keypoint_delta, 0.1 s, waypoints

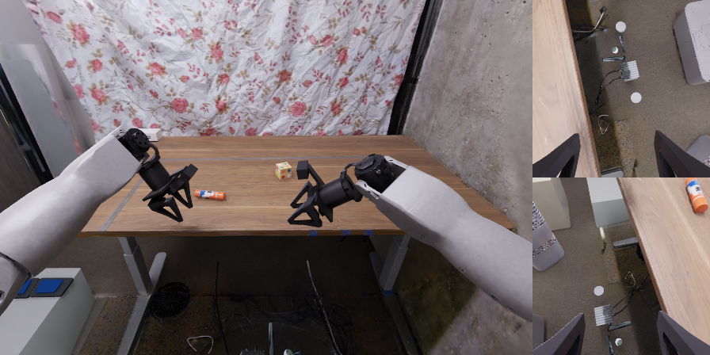R 70 413 511, -77 62 17, 21 -1 98, 57. L -218 440 549, 49 87 -11, -21 -1 -98, 58. Base. Camera 549, 0 52 85, 100 0 0

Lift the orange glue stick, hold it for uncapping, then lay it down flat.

R500500499499501498502499507 L499501500500498495502499504 B505500500
